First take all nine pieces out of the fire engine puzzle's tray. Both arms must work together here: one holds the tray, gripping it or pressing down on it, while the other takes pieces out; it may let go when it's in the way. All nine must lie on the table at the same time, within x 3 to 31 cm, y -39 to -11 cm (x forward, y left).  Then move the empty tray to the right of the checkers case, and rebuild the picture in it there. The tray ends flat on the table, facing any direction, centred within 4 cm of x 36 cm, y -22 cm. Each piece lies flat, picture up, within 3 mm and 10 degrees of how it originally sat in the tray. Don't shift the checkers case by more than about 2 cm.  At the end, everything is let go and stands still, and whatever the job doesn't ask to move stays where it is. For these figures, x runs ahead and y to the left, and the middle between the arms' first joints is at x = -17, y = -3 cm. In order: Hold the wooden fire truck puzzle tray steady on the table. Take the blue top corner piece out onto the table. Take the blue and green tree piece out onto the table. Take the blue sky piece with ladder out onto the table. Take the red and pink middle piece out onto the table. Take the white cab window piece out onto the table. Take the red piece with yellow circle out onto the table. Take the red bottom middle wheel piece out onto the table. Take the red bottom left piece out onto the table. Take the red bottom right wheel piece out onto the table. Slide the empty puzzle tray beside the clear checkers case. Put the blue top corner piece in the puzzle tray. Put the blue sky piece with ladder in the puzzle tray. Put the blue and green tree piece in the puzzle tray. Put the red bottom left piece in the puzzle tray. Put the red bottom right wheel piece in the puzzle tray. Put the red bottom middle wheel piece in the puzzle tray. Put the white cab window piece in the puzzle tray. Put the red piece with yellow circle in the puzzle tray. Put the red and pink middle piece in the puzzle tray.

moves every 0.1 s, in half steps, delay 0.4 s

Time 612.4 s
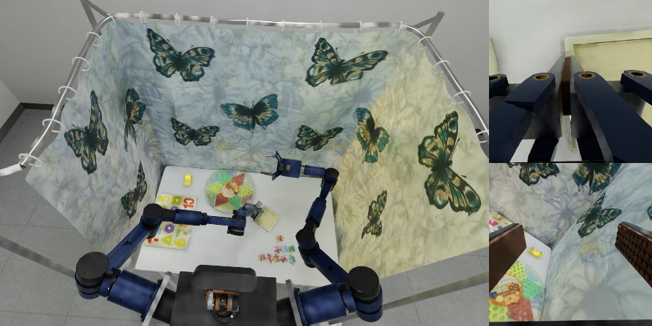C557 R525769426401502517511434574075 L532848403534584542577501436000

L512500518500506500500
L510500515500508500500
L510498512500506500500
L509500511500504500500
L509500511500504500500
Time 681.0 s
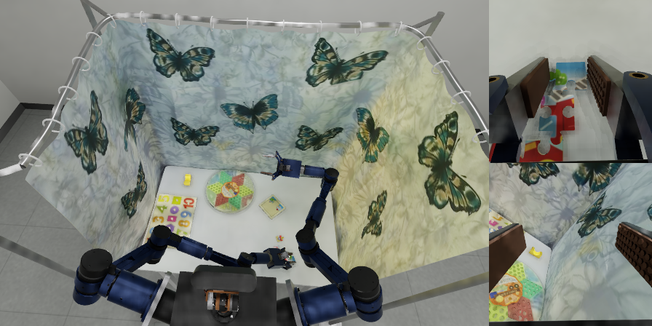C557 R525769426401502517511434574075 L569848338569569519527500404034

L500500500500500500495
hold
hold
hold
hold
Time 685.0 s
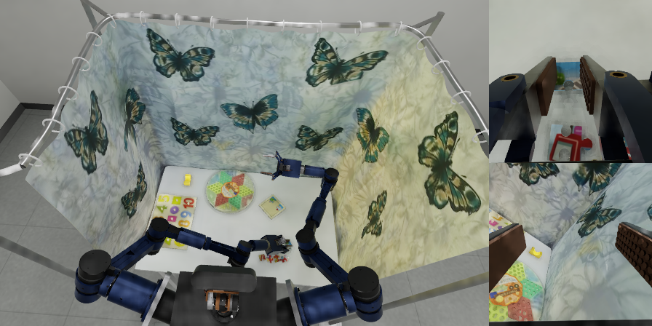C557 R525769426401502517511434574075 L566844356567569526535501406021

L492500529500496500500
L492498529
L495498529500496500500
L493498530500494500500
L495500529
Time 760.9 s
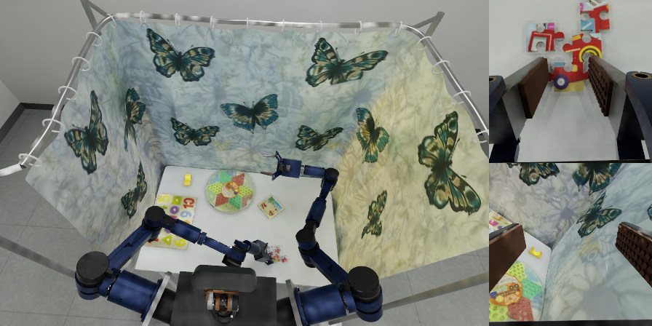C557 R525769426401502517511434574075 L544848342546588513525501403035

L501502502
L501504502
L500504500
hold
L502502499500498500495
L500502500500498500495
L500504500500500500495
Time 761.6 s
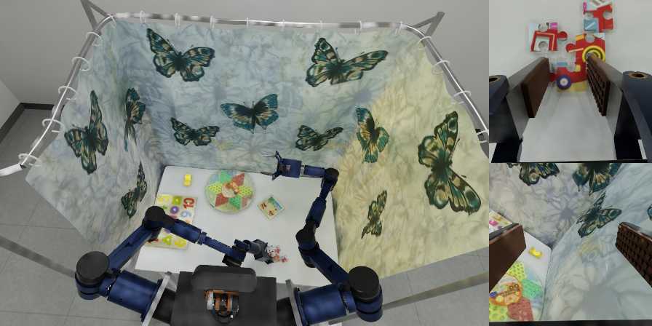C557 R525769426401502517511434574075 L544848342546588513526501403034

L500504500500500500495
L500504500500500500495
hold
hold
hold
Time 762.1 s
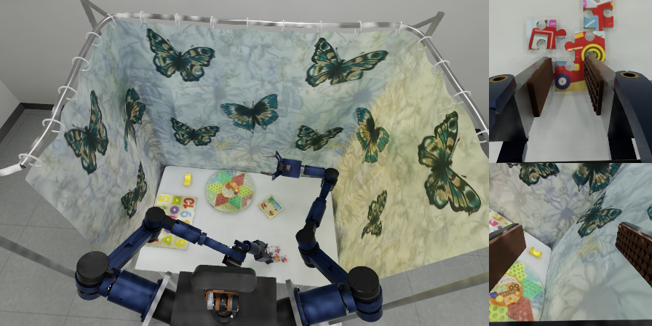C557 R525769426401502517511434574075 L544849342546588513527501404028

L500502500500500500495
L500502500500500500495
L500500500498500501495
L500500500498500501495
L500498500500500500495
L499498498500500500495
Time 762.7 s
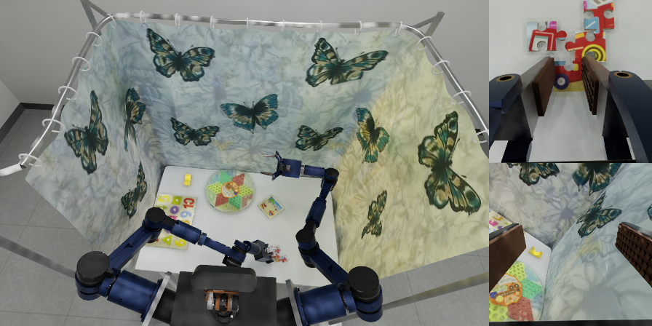C557 R525769426401502517511434574075 L544849342546588513526501403023

L499500498500500500508
hold
hold
hold
L500500500500500500514
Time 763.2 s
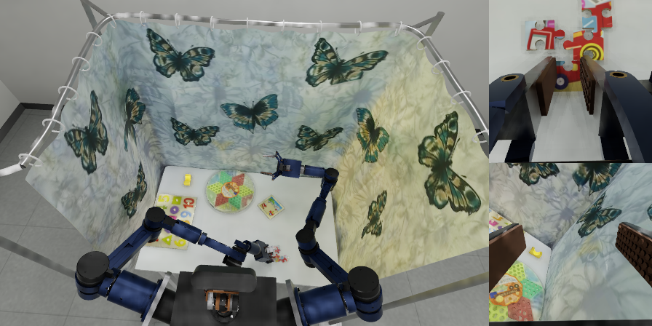C557 R525769426401502517511434574075 L544849342546588513526500403021

hold
hold
L500500500500500500495
L501500502500500500495
L501500502500500500495
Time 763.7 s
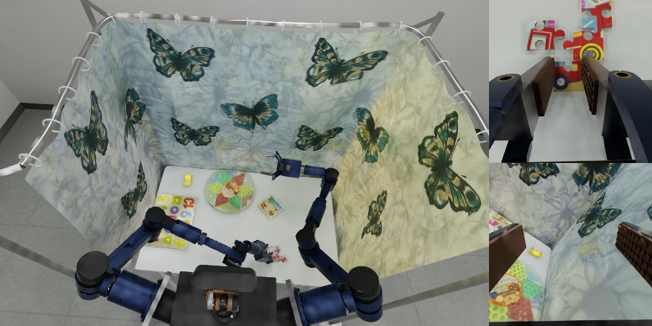C557 R525769426401502517511434574075 L544849342546588513526500403028

hold
hold
hold
L499500498500500500495
L500502500500500500495
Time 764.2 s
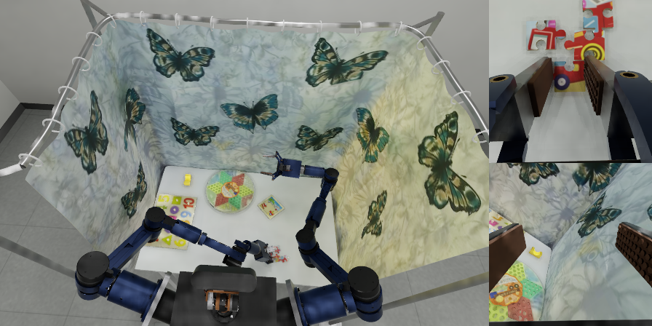C557 R525769426401502517511434574075 L544849342546588513526500404028

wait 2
L500500500500500500495
L500500500500500500495
L500500500500500500495
L499500498500500500495
L498500501500500500495
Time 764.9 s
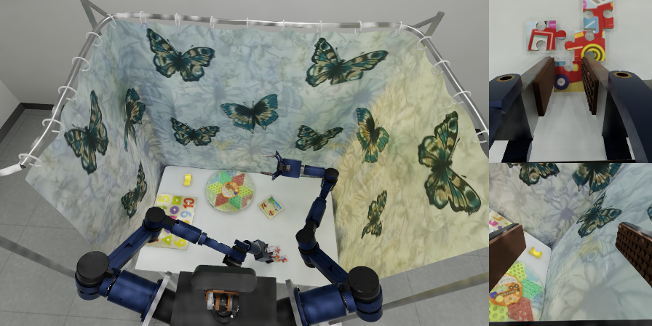C557 R525769426401502517511434574075 L544849342546588513526500404024

L500500500500500500495
L500500500500500500508
hold
hold
hold
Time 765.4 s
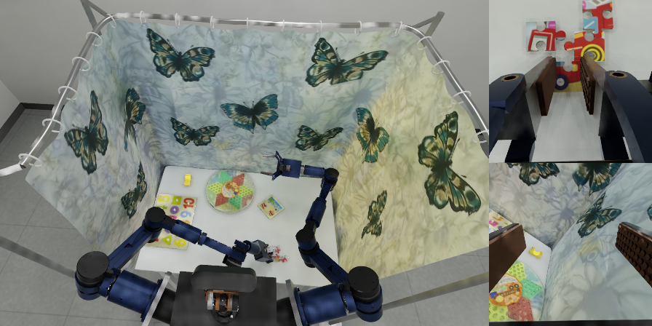C557 R525769426401502517511434574075 L544849342546588513526500403021

L499494498
L499486498
L500488512
L500490526500496500500
L500492529500494500500
L501492528500494500500
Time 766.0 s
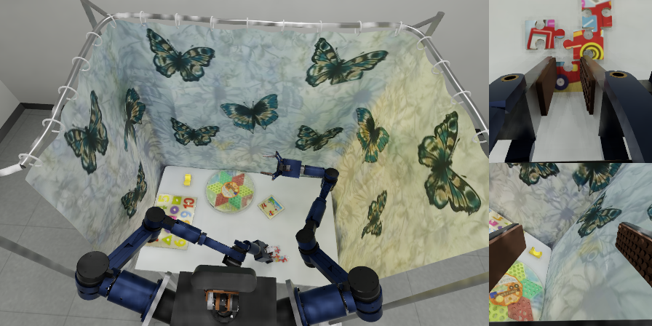C557 R525769426401502517511434574075 L544848342546588512526500403021

L500492529500494500500
L500492529
L500492529502496499500
L500494519
L500498519500496500500
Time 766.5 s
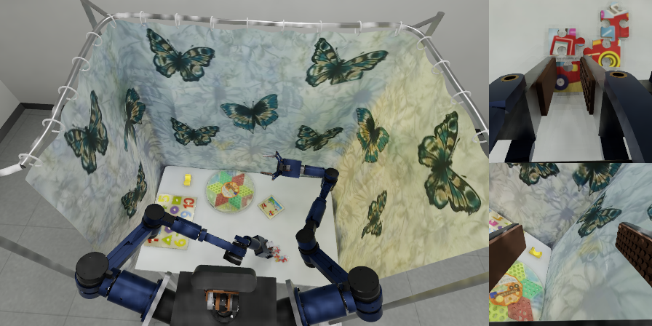C557 R525769426401502517511434574075 L544846347545588514530500405021

L500498526500494500500
L500498529500494500500
L500498529500494500500
L500498529
L500498529500496500500
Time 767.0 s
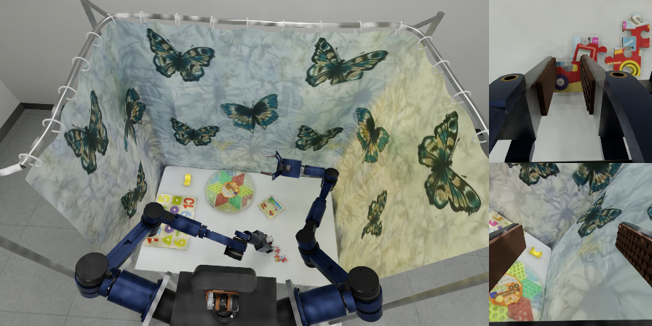C557 R525769426401502517511434574075 L543845354545588516534500406021

L500498529500494500500
L500498529500494500500
L500500529500494500500
L500500529
L500498529500496500500
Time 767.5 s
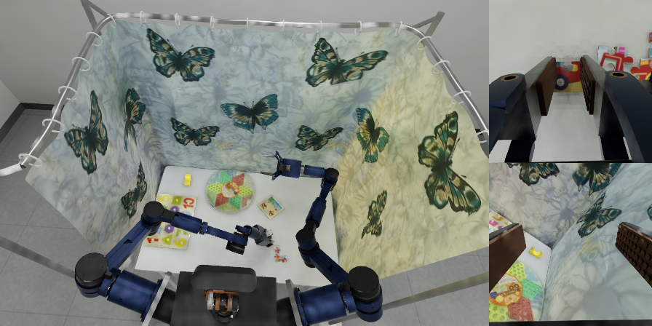C557 R525769426401502517511434574075 L543844361544588518538500408021

L500498529500494500500
L500498529500494500500
L500500529500494500500
L500500529
L500500529500496500500
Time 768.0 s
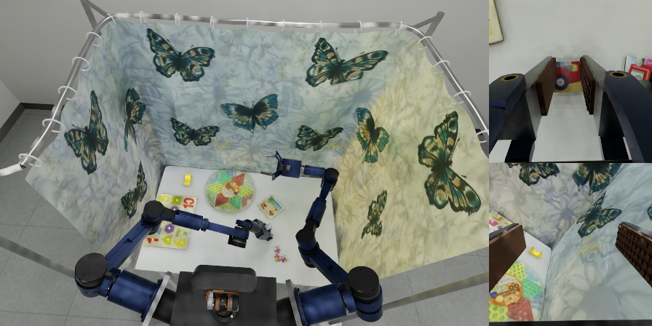C557 R525769426401502517511434574075 L543844369543588520543500410021

L500500529500494500500
L501500528500494500500
L501498528500494500500
L500498529500494500500
L498500527
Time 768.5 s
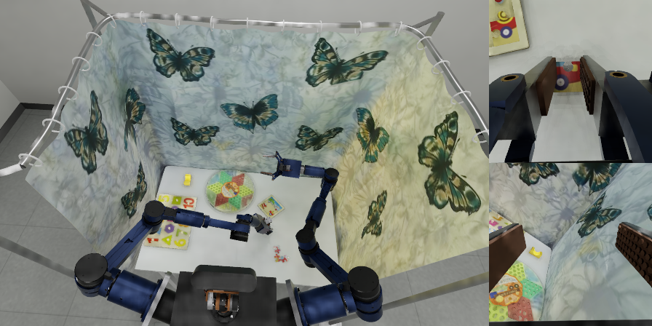C557 R525769426401502517511434574075 L542844377541588522547500412021

L498500527502496499500
L500500529500494500500
L501502528500494500500
L501500528500494500500
L498500527
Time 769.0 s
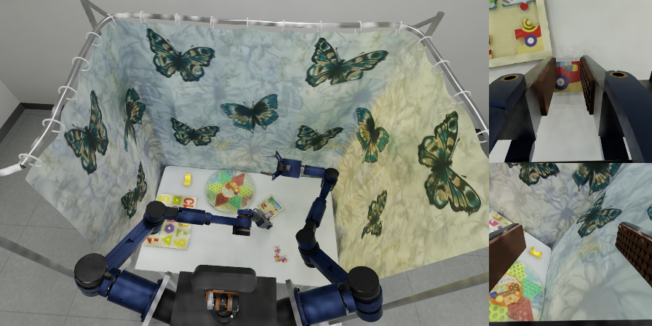C557 R525769426401502517511434574075 L542844384540588524551500414021

L501500528500496500500
L500500526500494500500
L500500514
L500500514500498500500
L500502519500496500500
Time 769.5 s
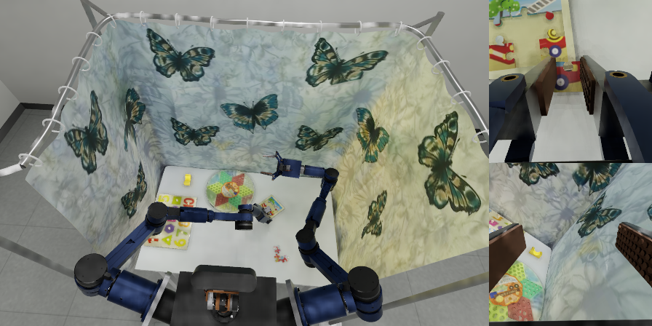C557 R525769426401502517511434574075 L542844392539588526555500417021

L500502519
L501502516502498499500
L501500516502496499500
L501500513
L500500512
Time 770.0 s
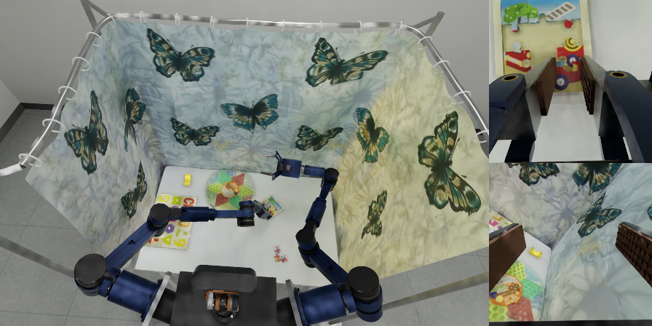C557 R525769426401502517511434574075 L542845397538588527558500419021

L500500512500498500500
L501502509
L501500509500498500500
L501500509
L500500507
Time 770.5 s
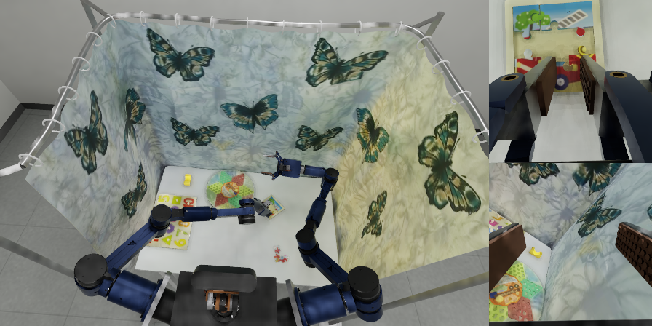C557 R525769426401502517511434574075 L542845401538588529560501420021

L500500504500498500500
L502500506
L500500504
L500500504
L500500504
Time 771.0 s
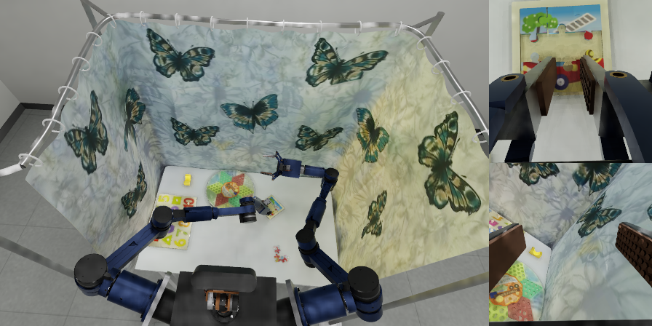C557 R525769426401502517511434574075 L542845403537588529561500421021

L500500504500498500500
L500500504
L500500504
hold
L501502502
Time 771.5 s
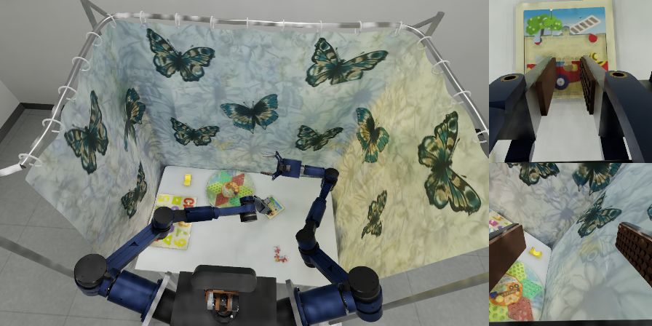C557 R525769426401502517511434574075 L542845405537588530562501421021

L500504500
L500504500
L500504500
L502504499
hold
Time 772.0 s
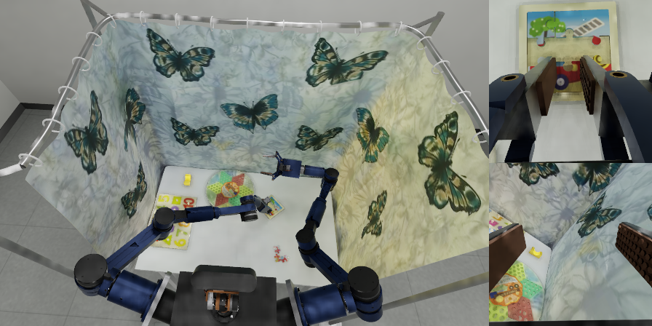C557 R525769426401502517511434574075 L542846405537588530562501422021

hold
hold
hold
L500502500
L501502502
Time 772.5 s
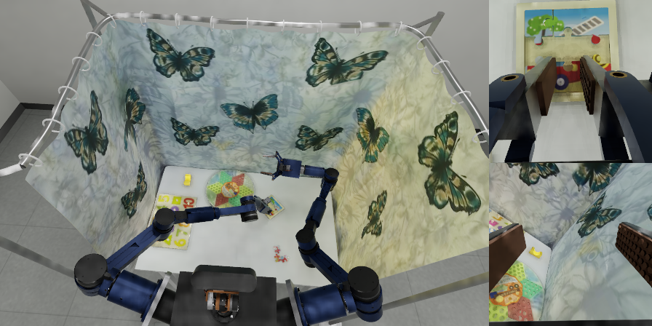C557 R525769426401502517511434574075 L542846405537588530562500422021

L500504500
L500506500
L501506502
L500502500
hold
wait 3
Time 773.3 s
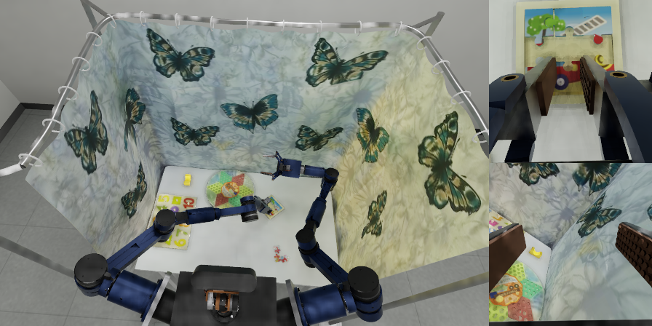C557 R525769426401502517511434574075 L542847406537588530562501422021

L499500503
L498502504
L498502504
hold
hold
hold
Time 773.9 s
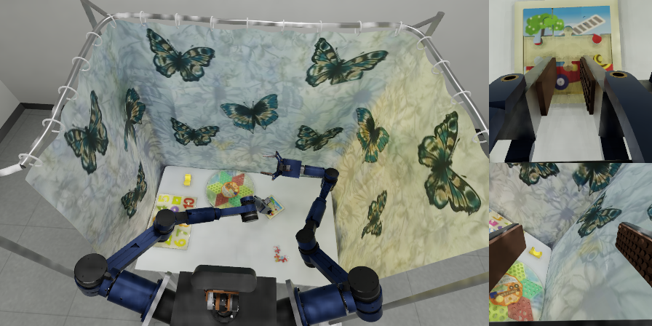C557 R525769426401502517511434574075 L542847406537588530562501422021

hold
L501500497
L501500494
L501500494
hold
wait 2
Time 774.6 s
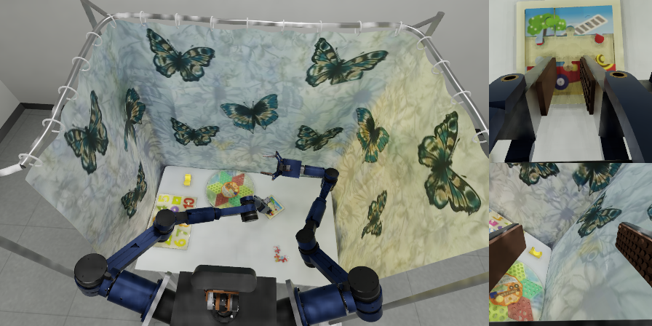C557 R525769426401502517511434574075 L542848406537588530562501422021

hold
hold
hold
L498500501
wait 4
L501500502500500500518
L500500500500500500518
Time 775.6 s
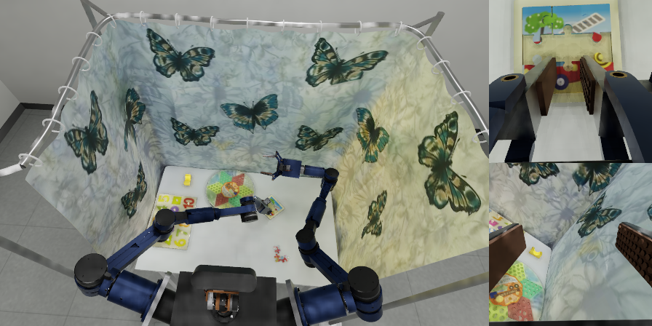C557 R525769426401502517511434574075 L542848405537588530562500422021

L500500500500500500513
hold
hold
hold
hold
L500496500
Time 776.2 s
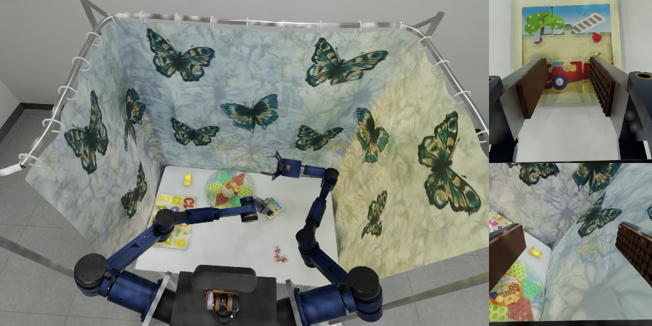C557 R525769426401502517511434574075 L542848405537588530562500422038

L500494500
L492498510502500503500
L485500521505498504500
L485500521505498504500
L488500515
L495506508
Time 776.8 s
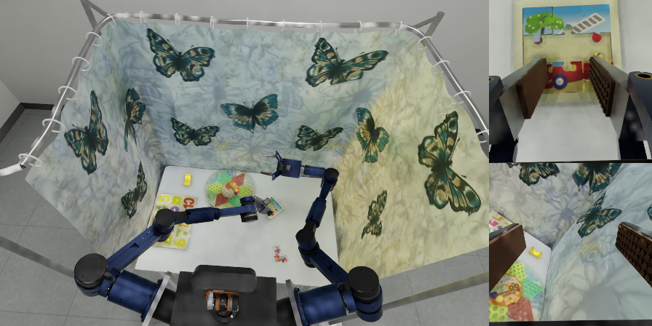C557 R525769426401502517511434574075 L541847406537588530562501422038

L499510503
L492508498
L488502496
L488500500
L494496502
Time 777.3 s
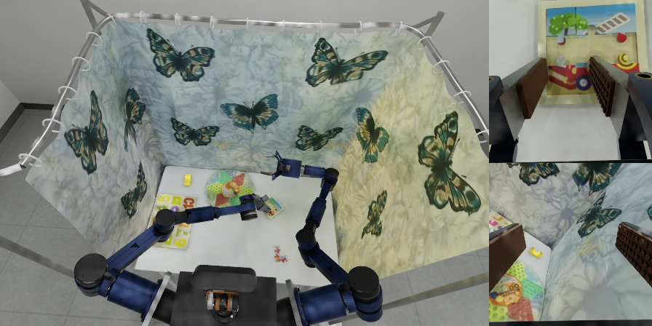C557 R525769426401502517511434574075 L539848410534588533563505422038

L498492501
L503492498
L507494493
L507496493
L507496493499500498500
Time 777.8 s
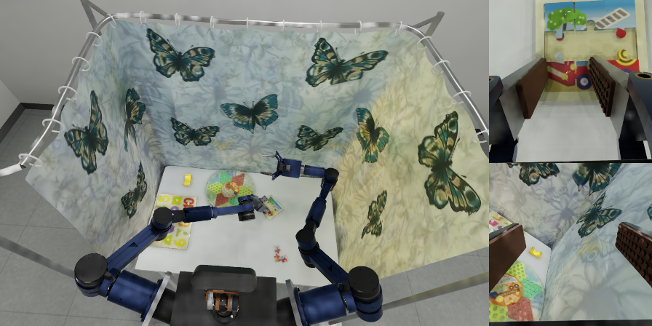C557 R525769426401502517511434574075 L537848409534588532563504422038

L507496496
L505496497
L504496495499500498500
L506498494
L505498497
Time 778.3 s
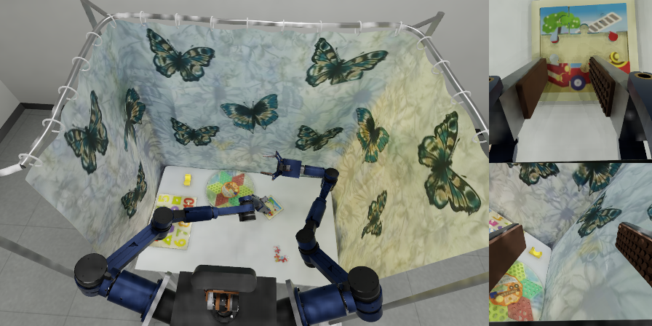C557 R525769426401502517511434574075 L538847408535588532563504422038

L503498498
L505498497497500499500
L503498498
L503496498
L502498496
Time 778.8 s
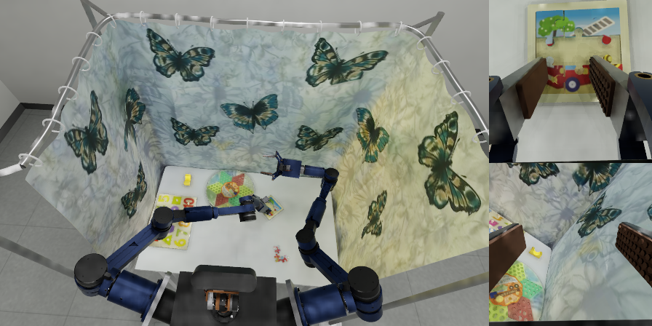C557 R525769426401502517511434574075 L539846407535588532563503422038

L503498498
L505498497
L503498498499500498500
L502496496
L502498496
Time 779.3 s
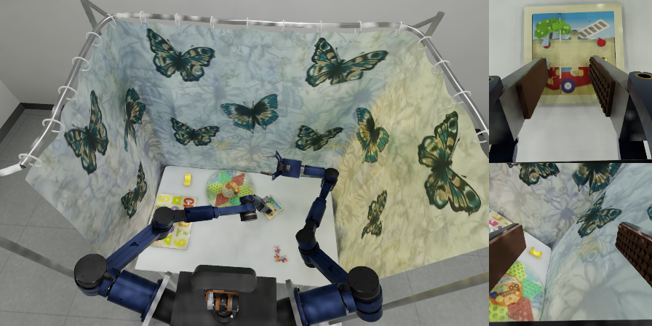C557 R525769426401502517511434574075 L540845406536588531563502422038

hold
hold
hold
hold
hold
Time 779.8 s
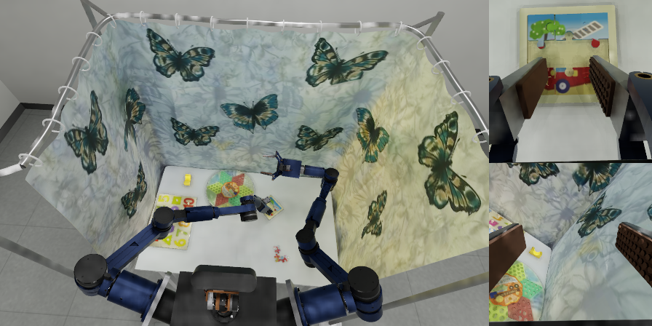C557 R525769426401502517511434574075 L541845405536588530563501422038

L503500491500502500500
L511502462502510499500
L518502429501518497500
L520500406502522496500
L518492398503522493500
L513490406501520494500
L505492442501512497500
L502496477
hold
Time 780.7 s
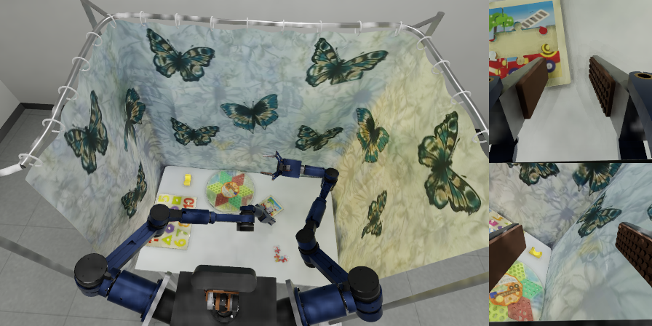C557 R525769426401502517511434574075 L546844389542587526552501415038

hold
hold
hold
L505510468502508499500
L520524394502524496500
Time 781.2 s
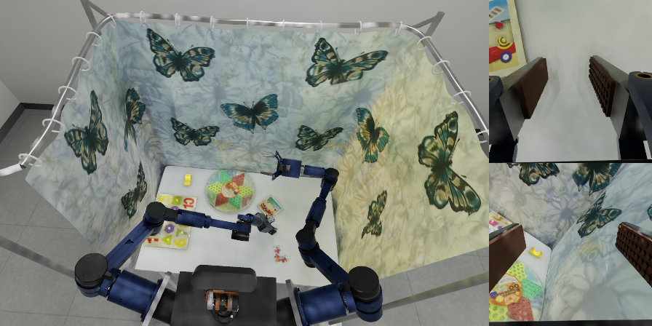C557 R525769426401502517511434574075 L547843378546586523545500411038

L531526337503534493500
L526514359502528492500
L511504436500514496500
L501502487
hold
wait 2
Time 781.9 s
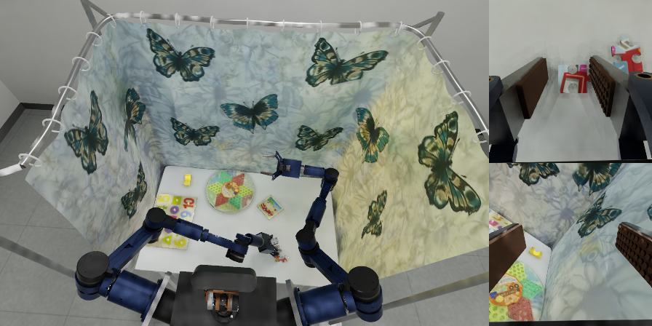C557 R525769426401502517511434574075 L552847351554583515527500404038

hold
L500504500
L498504501
L498504501
L500504500
hold
L500500500500500500495
L500500500500500500495
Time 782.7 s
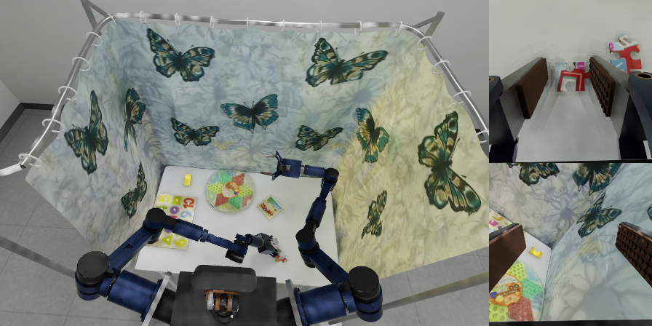C557 R525769426401502517511434574075 L552848351554583515526500404038

L500500500500500500495
L500500500500500500495
L502500499500500500495
L500500500500500500495
L499500498500500500495
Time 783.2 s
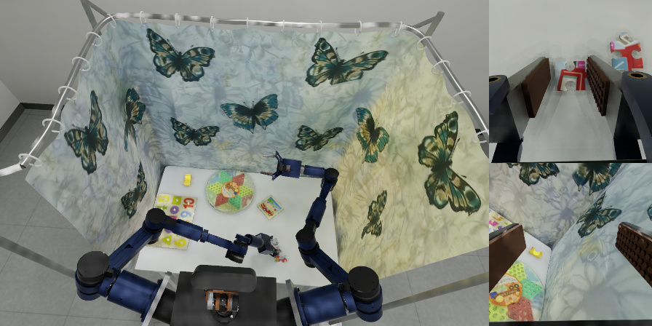C557 R525769426401502517511434574075 L552848351554583515526500404033

L500500500500500500495
hold
hold
hold
hold
